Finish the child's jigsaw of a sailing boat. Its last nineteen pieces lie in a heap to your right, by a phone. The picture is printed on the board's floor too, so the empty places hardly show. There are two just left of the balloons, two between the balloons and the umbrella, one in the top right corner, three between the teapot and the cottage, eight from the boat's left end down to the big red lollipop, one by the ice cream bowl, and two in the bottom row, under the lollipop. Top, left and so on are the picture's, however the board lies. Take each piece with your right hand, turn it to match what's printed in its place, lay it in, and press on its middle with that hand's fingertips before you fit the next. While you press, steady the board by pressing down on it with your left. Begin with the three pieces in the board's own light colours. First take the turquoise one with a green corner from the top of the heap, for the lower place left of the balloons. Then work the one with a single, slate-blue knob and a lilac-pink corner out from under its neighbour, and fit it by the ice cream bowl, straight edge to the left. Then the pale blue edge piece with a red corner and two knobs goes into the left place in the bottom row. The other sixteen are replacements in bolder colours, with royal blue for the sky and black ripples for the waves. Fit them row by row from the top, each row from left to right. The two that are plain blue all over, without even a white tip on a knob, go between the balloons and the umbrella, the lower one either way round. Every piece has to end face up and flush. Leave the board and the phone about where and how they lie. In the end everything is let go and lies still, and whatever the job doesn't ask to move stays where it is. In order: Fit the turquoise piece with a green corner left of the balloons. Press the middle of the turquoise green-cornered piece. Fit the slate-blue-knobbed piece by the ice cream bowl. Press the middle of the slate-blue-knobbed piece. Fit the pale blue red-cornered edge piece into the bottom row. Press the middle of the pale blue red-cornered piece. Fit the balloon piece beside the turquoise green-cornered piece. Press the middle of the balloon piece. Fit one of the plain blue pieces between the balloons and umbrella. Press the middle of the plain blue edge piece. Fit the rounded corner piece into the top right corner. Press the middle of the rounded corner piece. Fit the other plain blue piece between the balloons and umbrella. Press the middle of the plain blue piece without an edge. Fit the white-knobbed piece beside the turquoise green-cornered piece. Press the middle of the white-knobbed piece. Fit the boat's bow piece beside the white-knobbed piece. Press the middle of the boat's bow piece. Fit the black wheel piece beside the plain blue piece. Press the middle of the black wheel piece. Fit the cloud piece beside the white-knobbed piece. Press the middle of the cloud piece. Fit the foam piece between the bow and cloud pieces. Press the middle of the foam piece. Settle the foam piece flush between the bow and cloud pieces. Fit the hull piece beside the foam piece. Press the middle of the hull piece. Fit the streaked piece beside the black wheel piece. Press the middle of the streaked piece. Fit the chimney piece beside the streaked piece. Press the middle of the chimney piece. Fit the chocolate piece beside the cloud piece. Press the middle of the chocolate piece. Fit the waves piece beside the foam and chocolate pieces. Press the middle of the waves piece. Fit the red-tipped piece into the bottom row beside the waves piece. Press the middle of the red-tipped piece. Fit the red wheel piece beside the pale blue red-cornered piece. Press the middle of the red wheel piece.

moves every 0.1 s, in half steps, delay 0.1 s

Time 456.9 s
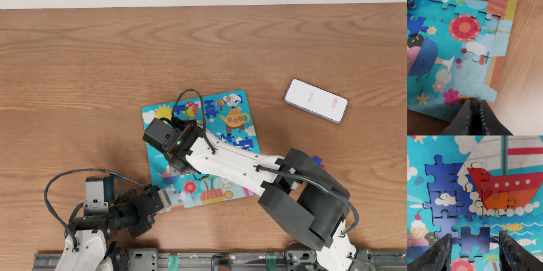C571 R491715306500598518599497517041 L472719277560575528544499410000

R491520503 L488522479488498511500
R491516503 L488522479488498511500
R491516503 L488522479489498509500
R491514503 L488522479489498509500
R491516503 L488522479488498511500
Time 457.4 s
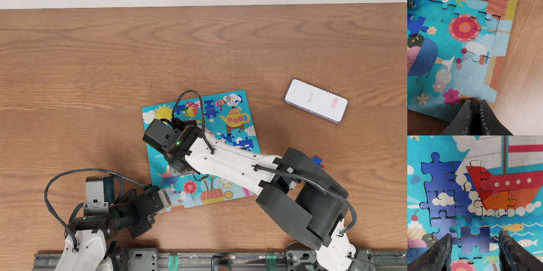C571 R491716306500598518599496517041 L472719277560575528544499410000

R491510503 L488522479489498509500
R492502506 L488522479488498511500
R494498506 L488522479488498511500
R498498506 L488522479489498509500
